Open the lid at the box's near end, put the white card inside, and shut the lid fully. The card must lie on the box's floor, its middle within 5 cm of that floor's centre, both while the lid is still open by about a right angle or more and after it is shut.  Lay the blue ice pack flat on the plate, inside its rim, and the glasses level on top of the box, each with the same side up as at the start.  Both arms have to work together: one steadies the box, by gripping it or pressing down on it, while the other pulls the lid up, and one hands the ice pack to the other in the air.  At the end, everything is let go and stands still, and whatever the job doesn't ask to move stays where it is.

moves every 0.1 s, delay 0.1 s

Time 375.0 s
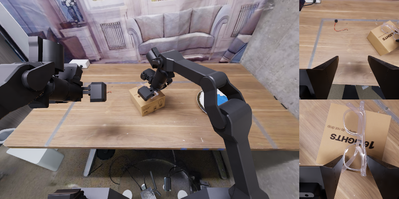C546 R503614365475594524571500571046 L443583331498577563600500504061

R500504500
R500505500
R500503501
hold
hold
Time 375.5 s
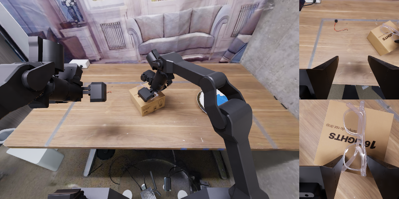C546 R503615365475594525571500571046 L443583331498577563600500504061

hold
hold
R499501500500500500514
R500500500500500500505
hold
R500500500500500500494
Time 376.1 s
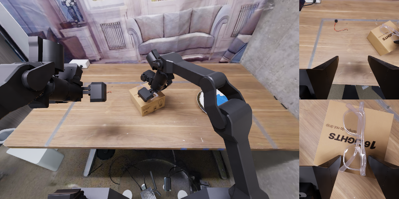C546 R503616365475594525571500571052 L443583331498577563600500504061

hold
hold
hold
hold
R500500500500500500517
R500500500500500500517
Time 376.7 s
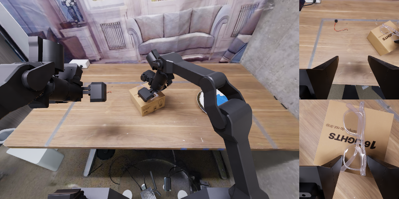C546 R503616365475594525571500571055 L443583331498577563600500504061

R500500500500500500507
hold
hold
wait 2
R501486499501500501500
R503470498502500501500
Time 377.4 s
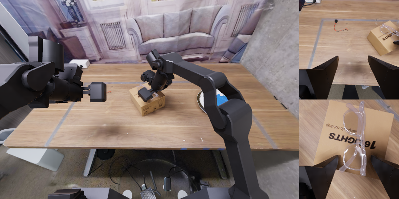C546 R503615365475594525571500571067 L443583331498577563600500504061

R507461489
R510459482
R515460473499500499500
R519460466498500499500
R513475478
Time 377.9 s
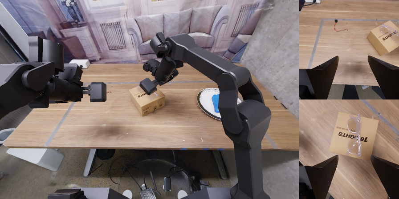C546 R508596357475593525571500571067 L443583331498577563600500504061

R504492492
R499502500
hold
hold
hold
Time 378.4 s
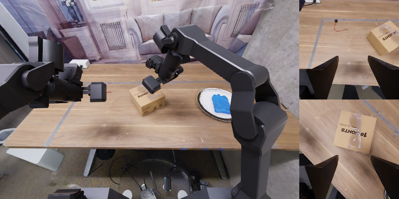C546 R510591353475593525571500571067 L443583331498577563600500504061

hold
hold
hold
hold
hold
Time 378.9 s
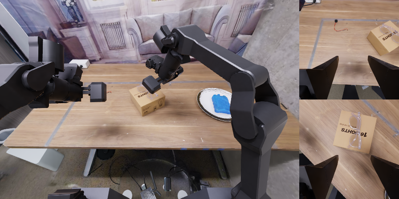C546 R510591353475594525571500571067 L443583331498577563600500504061

hold
hold
hold
hold
hold
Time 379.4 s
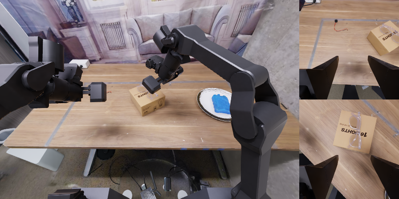C546 R510592353475594525571500571067 L443583331498577563600500504061

hold
